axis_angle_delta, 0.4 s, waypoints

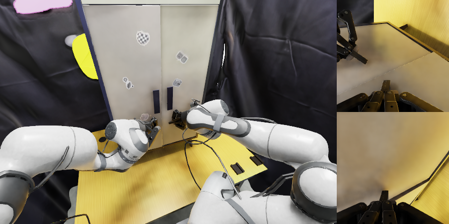R 474 -329 341, 61 48 -63, -59 -25 -77, 0. L 467 -234 336, 49 -65 -59, -17 59 -79, 0. Camera -163 -66 940, 75 -29 -60, -36 -93 0

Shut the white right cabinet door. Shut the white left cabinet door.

right position: -2.5 -2.3 -0.5; rotation: 0.02 0.62 -0.78 2.2; gripper: 1.5
left position: 1.2 -0.3 -0.9; rotation: -0.10 -0.88 -0.46 0.4
